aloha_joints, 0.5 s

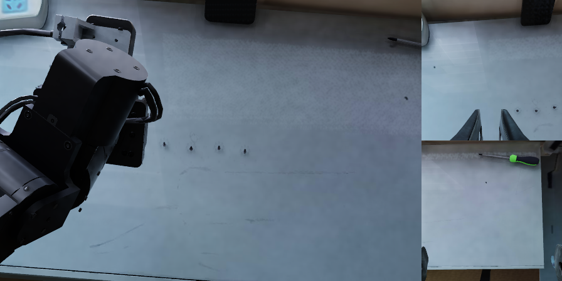R joints -12 77 98 -85 -6 -11, 272 -273 318, 46 1 -89, 1 -100 -1, 98. L joints -33 65 41 -24 -22 -21, 294 113 156, 73 -3 -68, -6 -100 -1, 17. Camera 2 0 718, 41 1 -91, 8 -100 3
[-0.582, 1.126, 0.710, -0.414, -0.383, -0.367, 0.17, -0.216, 1.348, 1.719, -1.480, -0.106, -0.195, 1.00]

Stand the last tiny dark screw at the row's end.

[-0.318, 1.062, 0.923, -0.766, -0.153, -0.207, 0.18, -0.216, 1.348, 1.719, -1.480, -0.106, -0.195, 1.00]
